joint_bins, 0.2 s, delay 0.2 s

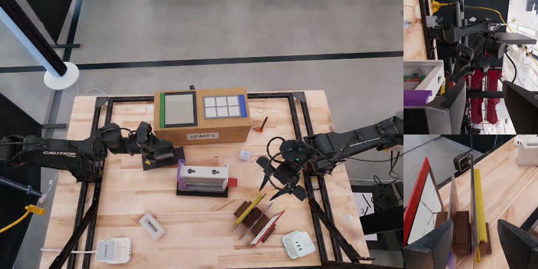R joints 10 46 32 -23 -29 -17, -126 -213 179, -59 60 -54, 73 68 -4, 40. L joints 10 58 21 37 14 -90, 23 111 251, -5 -100 0, 1 0 100, 33. Camera -291 9 1034, 41 -1 -91, -3 -100 -1

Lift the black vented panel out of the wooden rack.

131 132 127 134 131 130 129 128 128 128 128 128 128 101
